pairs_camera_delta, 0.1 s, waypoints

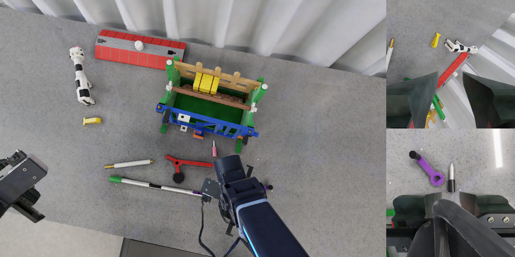R 131 194 695, 20 27 94, -37 91 -18, 30. L -335 72 509, -3 -47 88, -55 -73 -41, 33. Camera 768, 1 -21 -98

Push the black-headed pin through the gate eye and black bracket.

R: position x=+2 y=+4 z=+1 rotation rx=-0.8 ry=+0.3 rz=+0.6 grip=-1 | L: position x=+2 y=-3 z=-4 rotation rx=+0.9 ry=+0.6 rz=+0.8 grip=+1
